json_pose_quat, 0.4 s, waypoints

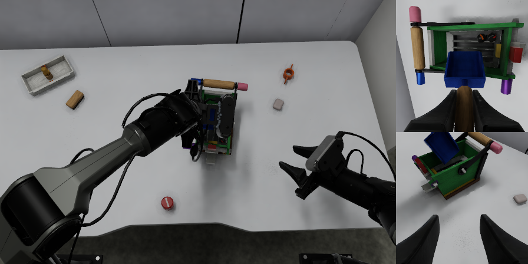R 247 -210 152, 58 63 -52, 73 -68 0, 46. L 346 12 175, 39 -11 -91, -91 10 -40, 18. Camera 9 2 853, 40 0 -92, -1 -100 -1
{"right": {"position": [0.247, -0.210, 0.152], "rotation": [0.196, -0.800, -0.349, -0.447], "gripper": 0.046}, "left": {"position": [0.346, 0.012, 0.175], "rotation": [0.112, -0.646, 0.735, -0.175], "gripper": 0.018}}

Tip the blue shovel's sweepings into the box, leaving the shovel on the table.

{"right": {"gripper": 0.047}, "left": {"position": [0.369, 0.030, 0.174], "rotation": [-0.054, -0.632, 0.745, -0.204], "gripper": 0.000}}
